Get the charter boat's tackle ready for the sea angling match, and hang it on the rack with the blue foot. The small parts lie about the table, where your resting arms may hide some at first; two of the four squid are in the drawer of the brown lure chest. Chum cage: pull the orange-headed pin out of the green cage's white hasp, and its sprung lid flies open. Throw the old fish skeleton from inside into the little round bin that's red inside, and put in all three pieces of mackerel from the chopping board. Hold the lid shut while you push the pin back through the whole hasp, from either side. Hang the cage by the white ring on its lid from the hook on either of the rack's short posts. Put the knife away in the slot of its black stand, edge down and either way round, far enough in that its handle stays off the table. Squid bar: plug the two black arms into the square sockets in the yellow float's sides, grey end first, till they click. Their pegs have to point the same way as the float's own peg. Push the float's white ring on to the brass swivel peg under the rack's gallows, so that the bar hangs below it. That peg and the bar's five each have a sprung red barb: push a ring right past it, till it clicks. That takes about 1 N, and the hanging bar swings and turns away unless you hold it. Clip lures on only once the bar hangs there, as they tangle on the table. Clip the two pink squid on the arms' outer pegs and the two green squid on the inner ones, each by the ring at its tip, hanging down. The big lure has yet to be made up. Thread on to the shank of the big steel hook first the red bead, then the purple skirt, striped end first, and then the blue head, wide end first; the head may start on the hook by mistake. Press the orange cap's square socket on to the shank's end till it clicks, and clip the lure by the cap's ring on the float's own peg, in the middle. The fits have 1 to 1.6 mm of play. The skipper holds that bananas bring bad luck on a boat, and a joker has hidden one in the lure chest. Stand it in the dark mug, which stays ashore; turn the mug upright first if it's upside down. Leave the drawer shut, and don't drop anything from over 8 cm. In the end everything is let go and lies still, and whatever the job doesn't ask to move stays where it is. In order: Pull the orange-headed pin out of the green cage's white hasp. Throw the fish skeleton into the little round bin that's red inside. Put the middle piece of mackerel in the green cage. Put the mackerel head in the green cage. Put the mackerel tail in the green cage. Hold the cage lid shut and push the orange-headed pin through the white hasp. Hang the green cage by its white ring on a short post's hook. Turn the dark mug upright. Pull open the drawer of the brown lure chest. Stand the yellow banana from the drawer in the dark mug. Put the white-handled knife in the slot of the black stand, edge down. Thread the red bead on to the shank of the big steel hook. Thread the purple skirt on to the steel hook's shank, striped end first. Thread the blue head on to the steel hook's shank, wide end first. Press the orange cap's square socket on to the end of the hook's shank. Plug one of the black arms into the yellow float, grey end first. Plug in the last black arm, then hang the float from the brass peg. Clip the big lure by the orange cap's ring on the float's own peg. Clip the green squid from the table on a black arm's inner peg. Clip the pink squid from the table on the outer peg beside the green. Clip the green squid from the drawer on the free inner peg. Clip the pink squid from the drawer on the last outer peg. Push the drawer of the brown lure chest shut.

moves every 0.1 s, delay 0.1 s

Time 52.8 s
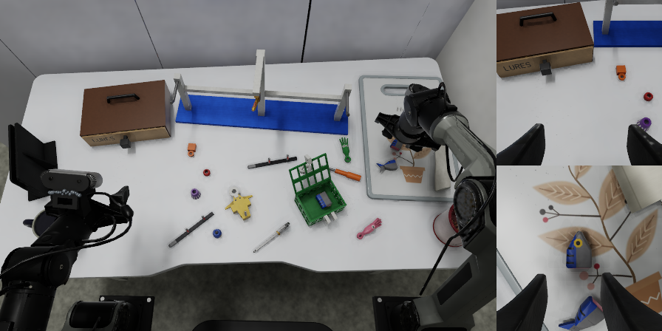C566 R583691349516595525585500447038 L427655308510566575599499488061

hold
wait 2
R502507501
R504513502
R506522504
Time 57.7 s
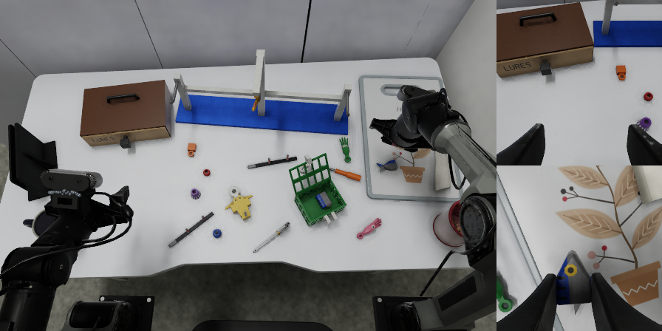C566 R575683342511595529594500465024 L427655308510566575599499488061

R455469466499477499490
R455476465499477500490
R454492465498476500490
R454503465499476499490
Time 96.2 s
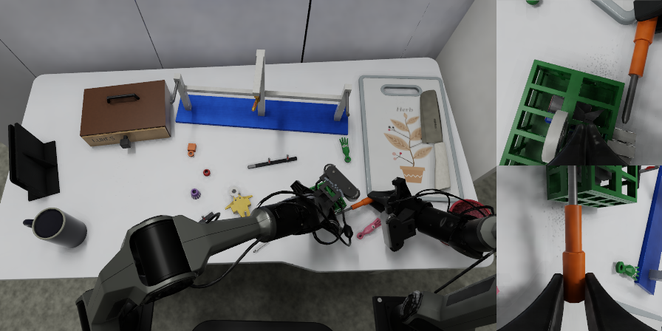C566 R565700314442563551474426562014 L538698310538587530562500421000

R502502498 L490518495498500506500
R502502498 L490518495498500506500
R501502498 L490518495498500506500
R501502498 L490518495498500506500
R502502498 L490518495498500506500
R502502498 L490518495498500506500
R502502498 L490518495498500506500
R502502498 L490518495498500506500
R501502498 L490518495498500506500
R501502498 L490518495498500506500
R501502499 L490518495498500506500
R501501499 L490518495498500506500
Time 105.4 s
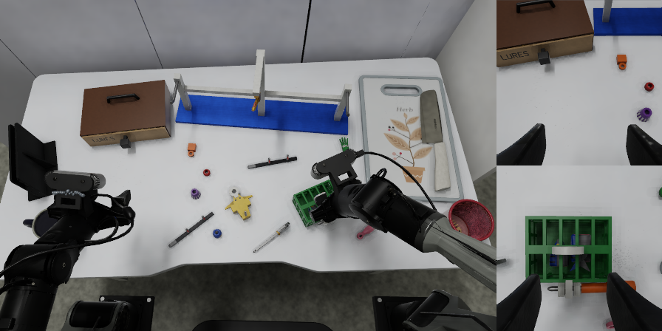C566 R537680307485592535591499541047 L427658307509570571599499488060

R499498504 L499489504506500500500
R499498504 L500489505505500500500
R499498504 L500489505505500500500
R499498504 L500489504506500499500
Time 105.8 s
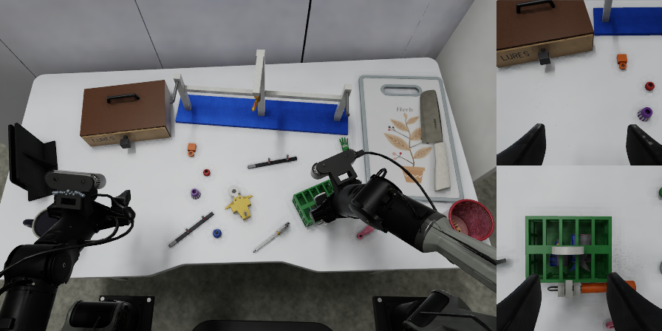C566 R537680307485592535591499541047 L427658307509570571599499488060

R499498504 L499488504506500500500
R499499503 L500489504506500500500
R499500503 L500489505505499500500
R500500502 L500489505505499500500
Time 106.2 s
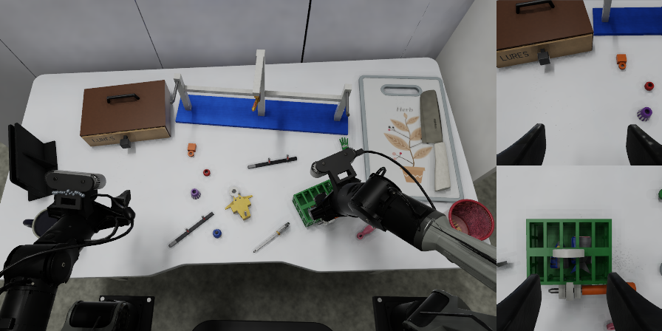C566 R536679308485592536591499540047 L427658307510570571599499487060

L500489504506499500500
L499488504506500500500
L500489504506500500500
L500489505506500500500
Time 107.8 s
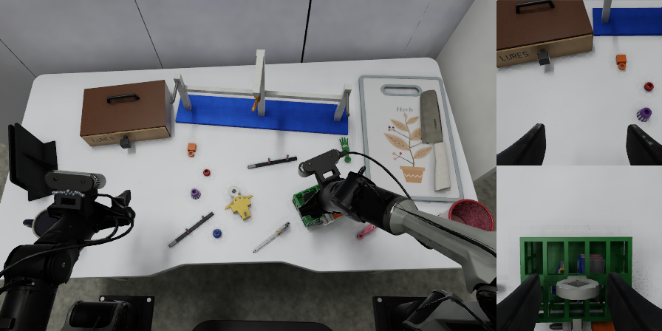C566 R532691312487593534591498540047 L427658307509569571599499488060

R501503500500501500460 L499489505505500500500
R501502500500501500460 L500489504505500500500
R501502500500500500467 L500489504506500500500
R501502499500500500471 L500489504506500500500
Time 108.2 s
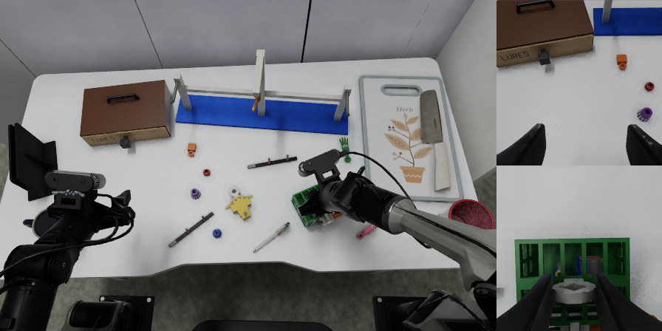C566 R532691313487593534592498540029 L427658307509569571599499488060

R501502499500500500471 L499489504505500500500
R501502499500500501471 L499489504505500500500
R501502499 L500489504505500500500
R501502499 L500489504506500500500
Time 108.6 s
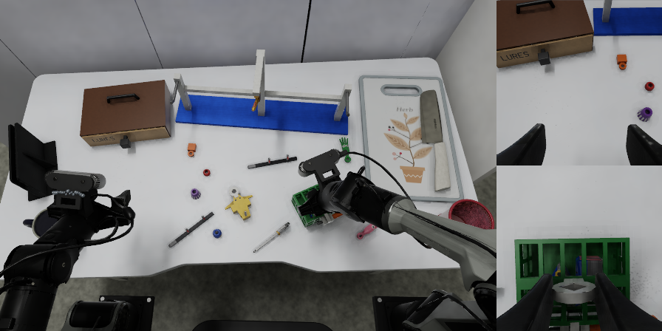C566 R532691313487593534592498540029 L427658307510569571599499487060

R501499499 L500489504506499499500
R501495499 L500489504505499500500
R501495499 L500490505505499500500
R501496499 L500489505505500500500
R500496500 L499489504506500500500
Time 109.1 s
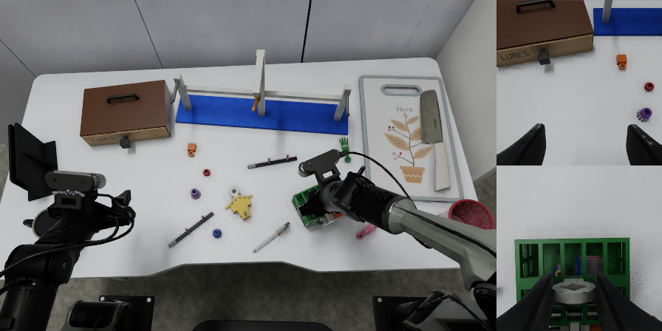C566 R533691312487593534591498540029 L427658307509569571599499488060

R500496500 L499488504506500500500
R500496500 L500488504506500500500
R500496500 L500489504505500499500
R500496500 L500489505505500499500
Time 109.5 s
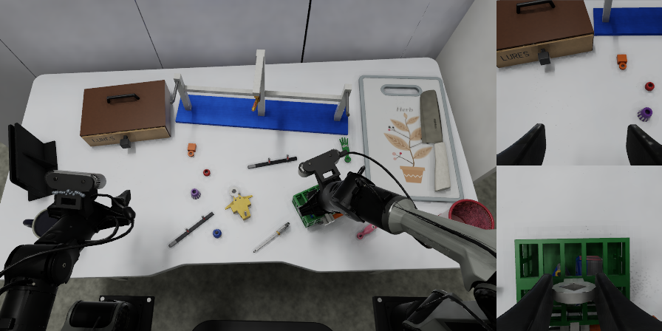C566 R533691312487593534592498540029 L427658307509569571599499488060

R500496501 L500489504505500500500
R500497501 L500489504506499500500
R500498501 L499488504506499500500
R500498501 L499489504506499500500
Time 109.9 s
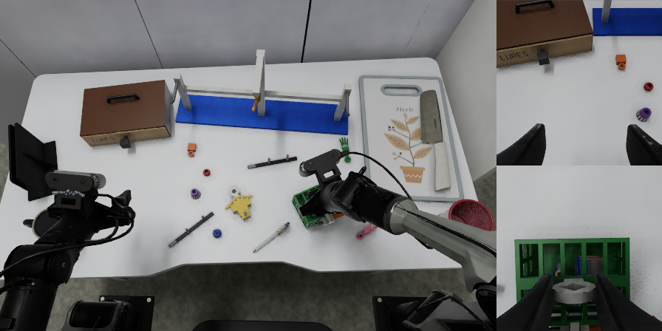C566 R533691312487593534592498540029 L427658307510569571599499488060

R500498501 L500489504505500500500
R500498501 L500489505505500500500
L500489505505500500500
L499489504506500500500
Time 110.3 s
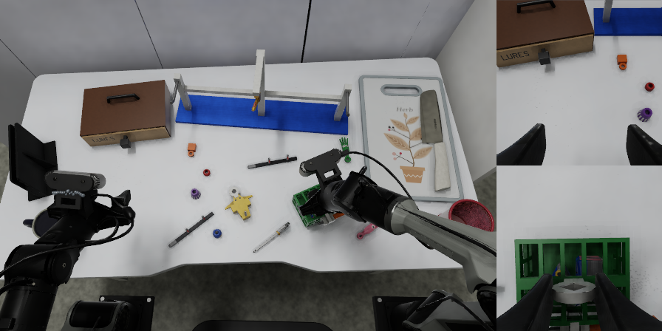C566 R533690312487593534592499540029 L427658307509569571599499488060

L499488504506500500500
L500489504506500500500
L500489504505500500500
L500489504505500500500
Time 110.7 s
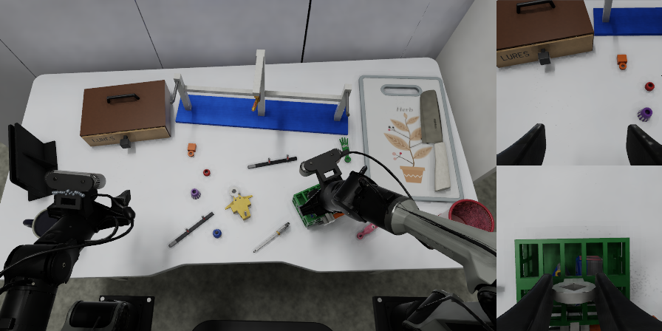C566 R533690312487593534592499540029 L427658307509569571599499488060

L500489504505500500500
L500489504506500500500
L500489504506500500500
L500489504505500500500
L500489505505500500500
L500489504505500500500
R500491500 L500489504506500500500
R500482500 L500489504506500500500
R506474513500505499490 L500489504505500500500
R512470524500511499490 L500489504505500500500
R521471541500519500490 L500489504506500500500
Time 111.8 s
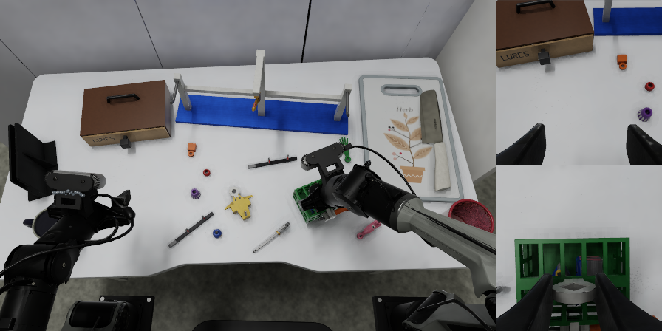C566 R534683316488593535594499535029 L427658307509569571599499488060

R528474552500523500490 L500489504506500500500
R531479558499527500490 L500489504505500500500
R531482558499528500490 L500489505505500500500
R527486553498525500490 L500489505505500500500
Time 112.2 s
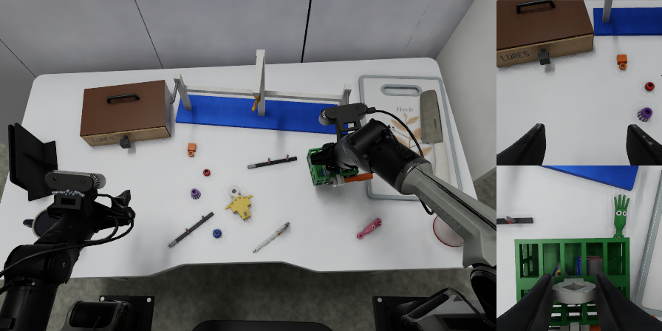C566 R542673336498592539600499508029 L427658307509569571599499488060

R524489549499521500490 L500489504506500500500
R516496535499512499490 L500488504506500500500
R509501523499506499490 L500488504506500500500
R504504510498502499490 L500489504505500500500
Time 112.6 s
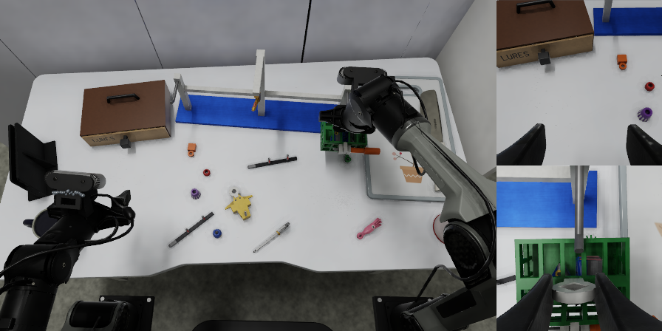C566 R548669349504592539600500490029 L427658307509569571599499488060

R502505504 L500489504505500500500
R501504501 L500489504505500500500
R500504500 L500489504506500500500
R500504500 L500489504506500500500
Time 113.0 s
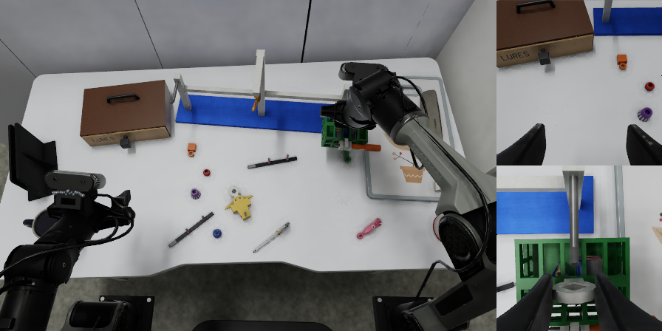C566 R548670350504592538599500489029 L427658307509569571599499488060

R500504500 L500490504505500500500
R500504500 L500491504504500500500
R500504500 L500492504504500500500
R500503501 L500492504504500500500
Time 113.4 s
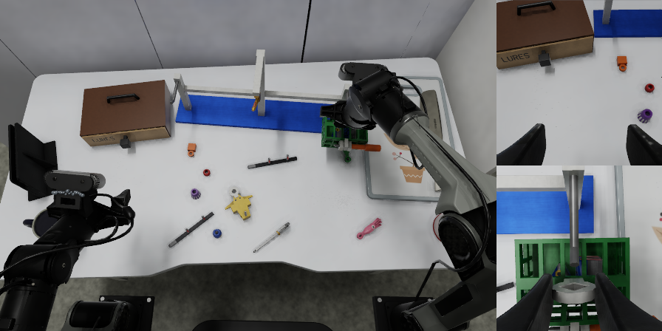C566 R548670350504592538599500489029 L427658307509569572599499488060

L500491504504500500500
L500491504504500500500
L500491503504500500500
L500491503505500500500
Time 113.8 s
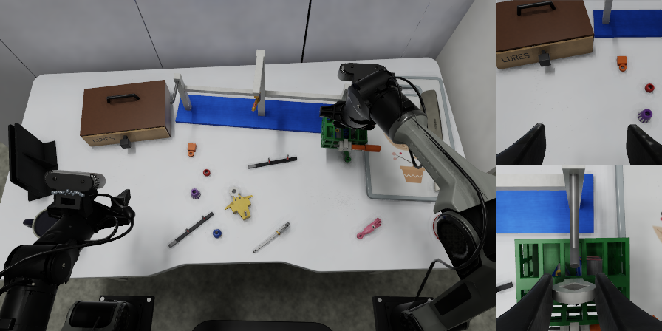C566 R548671350505593538599499489029 L427658307509569572599499488060

L500491503504500500500
L500491504504500500500
L500492504504500500500
L500491503504500500500
L499491503504500500500
L500491504504500500500
L500491504504500500500
L500491503504499499500
L499491503504499500500
L499491504504499500500
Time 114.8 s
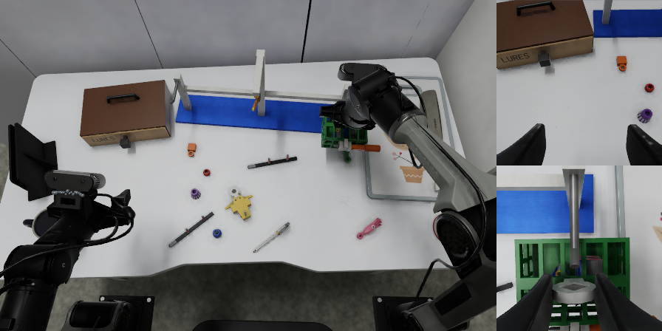C566 R548671350505593538599499489029 L427658307509569572599499488060

L500491504504500500500
L500491503504500500500
L500491503505500500500
R500501503 L500491503504500500500
R501501506500501499490 L500491504504500500500
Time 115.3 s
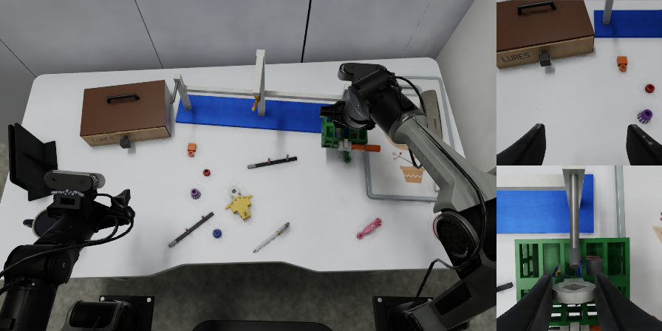C566 R548671351505593538599499489029 L427658307509569572599499488060

R502502510 L500492504504500500500
R503502512 L500491503504500500500
R503504512 L500491503504500500500
R503504510 L500491503504500500500
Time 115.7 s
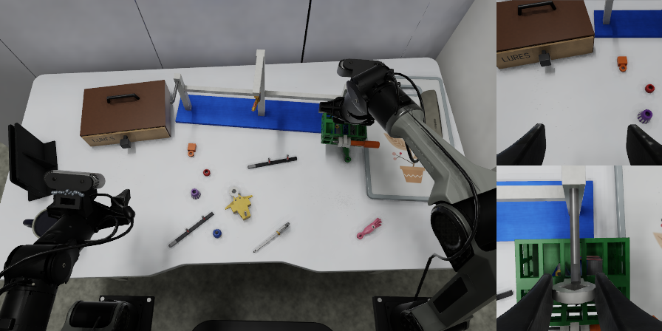C566 R549672354505593537599499488029 L427658307509569572599499488060

R502505509 L500491504504500500500
R501506510 L500492504504500500500
R501504511 L500492503504500500500
R500503511 L500492503504500500500
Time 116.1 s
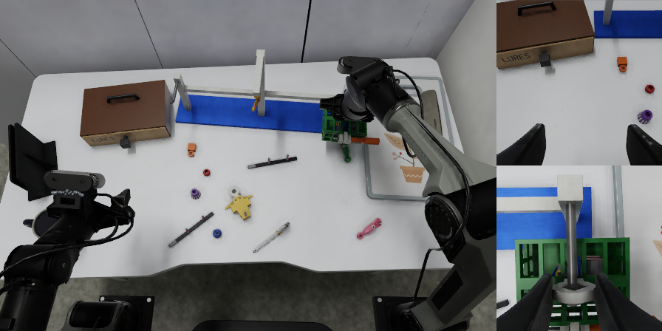C566 R550674357506593537599498488029 L427657308509569572599499488060

R500502510 L500493503503500500500
R500502509 L500493503503500500500
R500501506 L500493503503500500500
R500500503 L500493503503500500500
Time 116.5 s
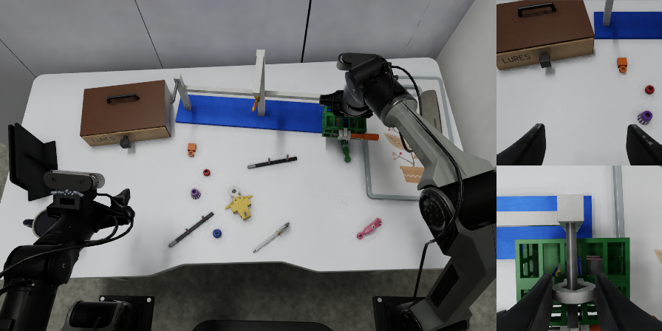C566 R550675360506593537599498489029 L427657307509568572599499488060

R499499501500500500517 L500493503503500500500
R499499501500500500517 L500493503503500500500
R499500500500500500513 L500494503
R499502499 L500496502
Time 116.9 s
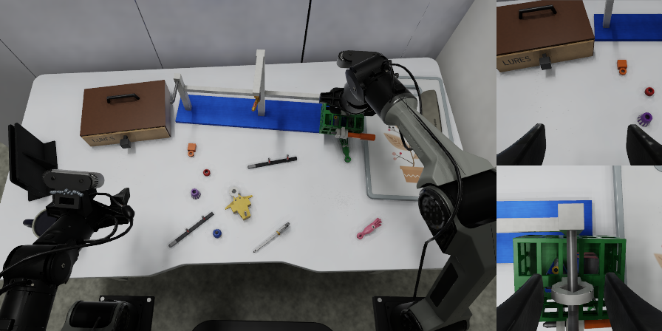C566 R550674361506592538599498489045 L427656308509567573599499488060

R499503498 L500498501
R499503498
R499503498
R499503498
R499503498
R499503498
R499503498
R499503498
R500502498
R500502498
R500502498
R500502499
R500502499
R500502499
R500502499
R500502499
R500502499
R500501499
R501501499
hold
hold
hold
R500501499
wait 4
R499489494 L489499496499493500534
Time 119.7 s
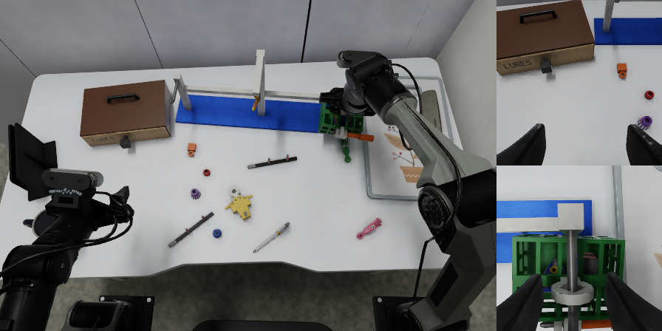C566 R550674361506593537599498488045 L427656308509567574599499488060

R499477489 L478497493498486499534
R499472488 L463497488495476498519
R497470490 L453499483493470498500
R496477496 L450507481492467497500
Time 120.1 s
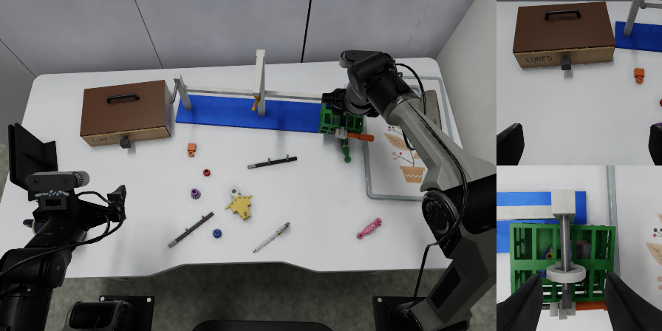C566 R551669357508593535599496488045 L417653306495567574600498509093

R496485499 L451515481492467497500
R497490501 L455529482492469497500
R497491501 L457542483492471497500
R497491501 L460553484492473497500
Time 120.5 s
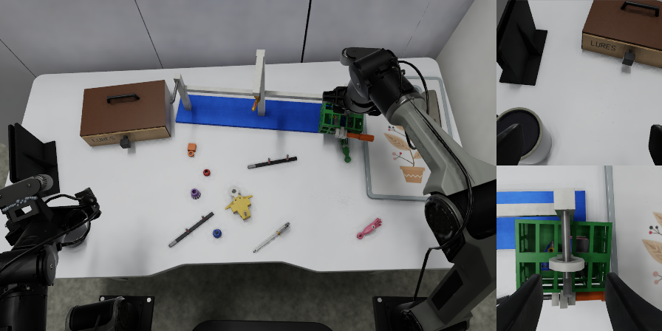C566 R550668357508593535599496488045 L402659300472572564590497543093

R497491501 L461555485493474498500
R497491501 L467548488495478498500
R497491501 L473541489496482498500
R497493501 L481531492496487498500
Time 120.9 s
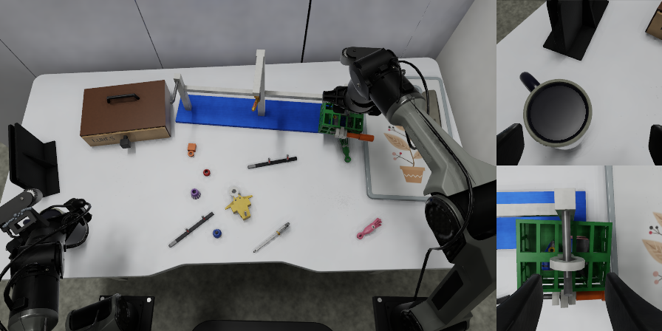C566 R550667357507593536599497488045 L390674297459576551576498565093

R498495501 L486525493496490498500
R499497501 L492517494497494499500
R499497501 L496512495497497499500
R499497501 L499509495497498499500
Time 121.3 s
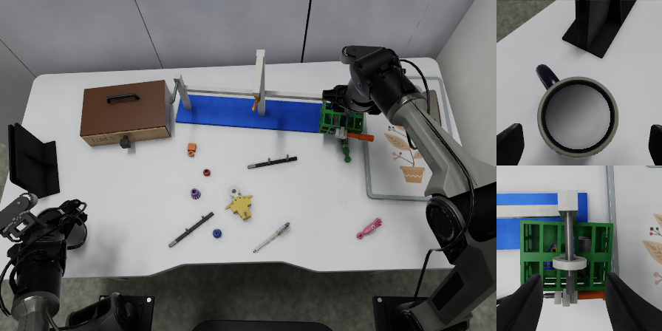C566 R550666357507593536599497488045 L386678296455576547571498571093

R499497501 L500508495497499499500
R499497501 L500508495497499499500
R499497501 L500508494497499499500
R499497501 L500508495497499499500
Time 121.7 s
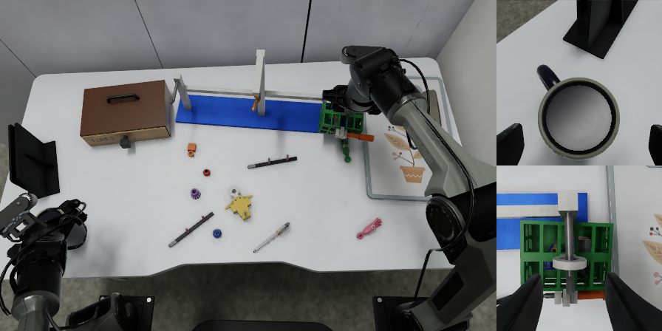C566 R550666357507593536599497488045 L386678296455576547570497571093

R499497501 L500508495497499499500
L500508495497499499500
L500508495497499499500
L500508495497499499500
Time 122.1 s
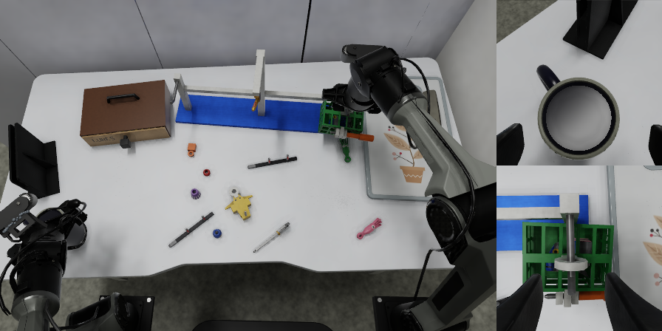C566 R550665357507593537599498488045 L386678296455576547570498571093

L500506495
L500504497
L500502498
L500502498
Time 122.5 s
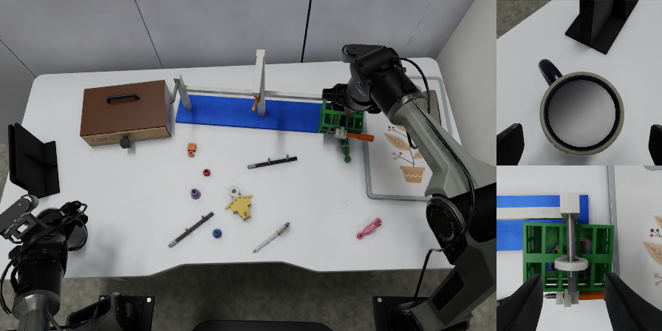C566 R550665357506593537599498488045 L386680295455577545570498572093

L500502498
L500502498
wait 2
L496508503
L492515507
L490519510
L489520512
L491516511
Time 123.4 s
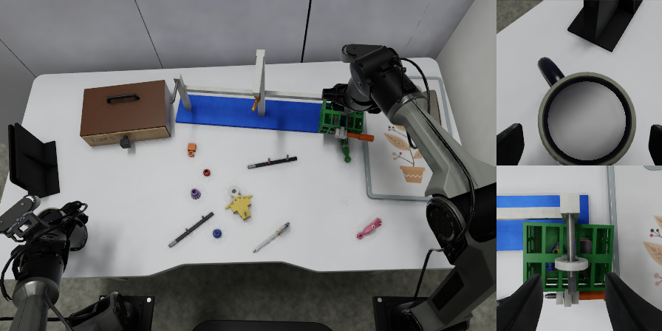C566 R550665357506593537599498488045 L383686297455578544569499572093

L493513509
L496507505
L498503502
L499501501500500500460
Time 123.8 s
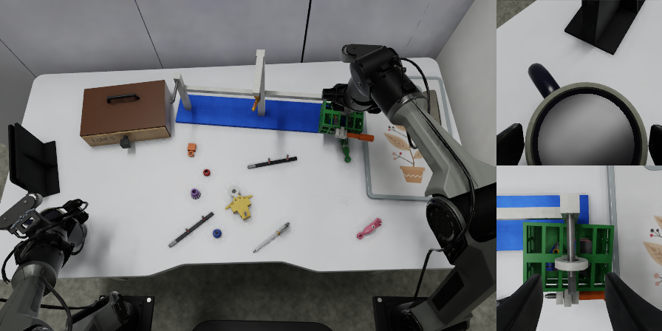C566 R550665357506593537599498488045 L381689300455578544570499571093

L500501500499499500460
L500500500499499500460
L500500499500499500460
L500500500500500499460
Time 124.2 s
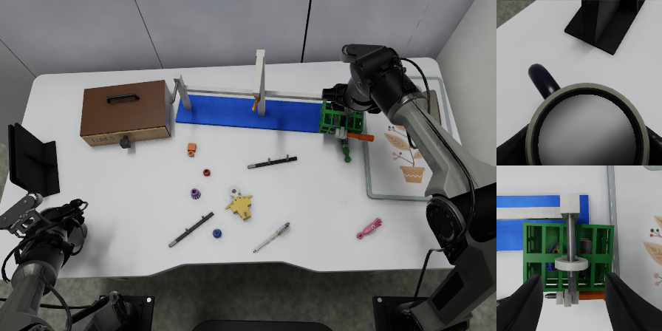C566 R550665357506593537599498488045 L381690299455578544570499571072

L500500500500499499460
hold
hold
L500496500
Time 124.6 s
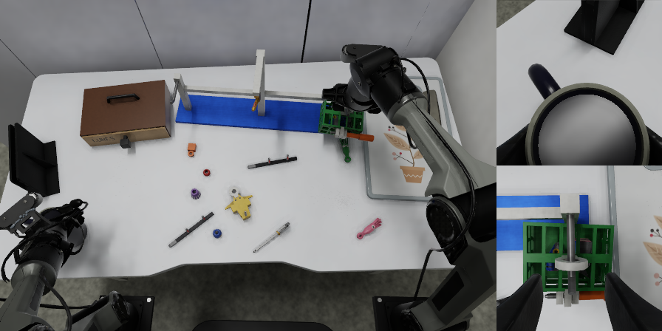C566 R550665357506593537599498488045 L381690299456578544570499571072

L500493500
L500493500
L500494501
L499494501
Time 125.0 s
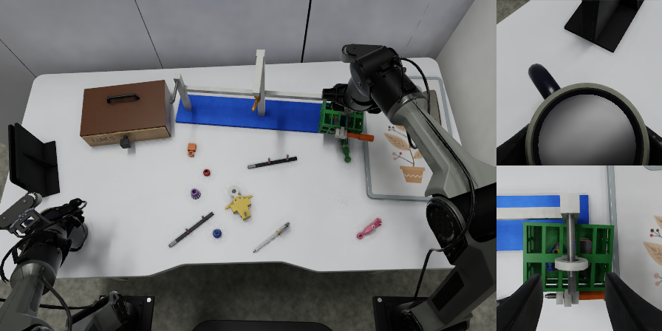C566 R550665357506593537599498488045 L382689299457579543569499572072

L499494502
L498494502
L498494502
L498494502
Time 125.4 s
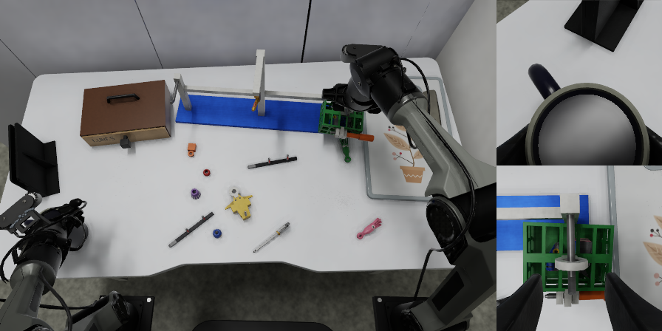C566 R550665357506593537599498488045 L382689299457579543569499572072

L498494502
L498494502
L498494502
L498494502
L499494502
L499495503
L499495503
L499495504
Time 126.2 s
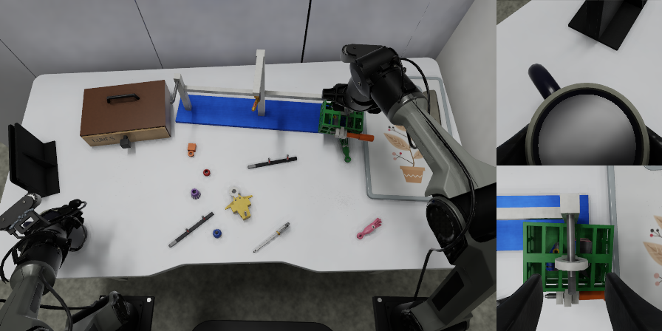C566 R550665357506593537599498488045 L381689298456580542569500573072

L499495504
L499495504
L499495504
L499495504
L499495504
L499495504
L499495504
L499495503
L499495503
L499495503
L499487504
L499478504
L499474506494508505490
L499473508485515509490
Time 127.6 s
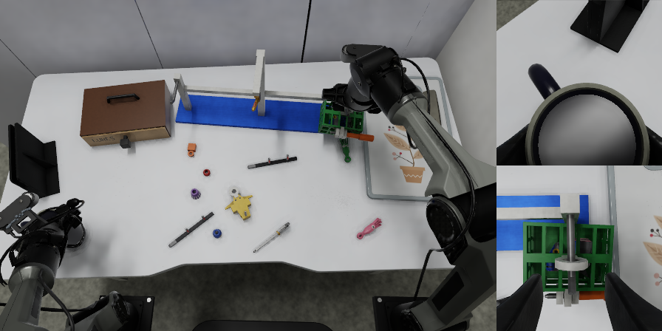C566 R550665357506593537599498488045 L381686298456580540569502572072

L500477509475523513490
L500480509469527516490
L499485509465529517490
L498487509463530518490
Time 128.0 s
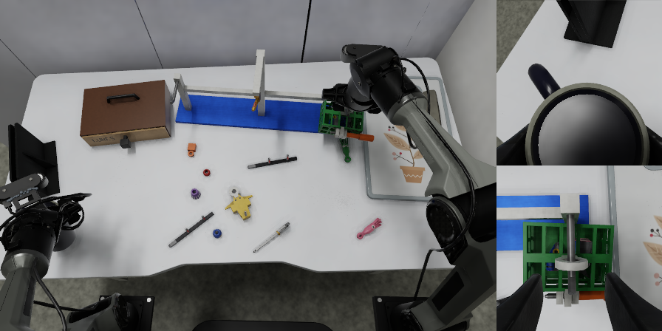C566 R550665357506593537599498488045 L382680301454585526584532545072

L497492508463530519490
L496496508462530519490
L495506508462530519490
L495513508462530520490
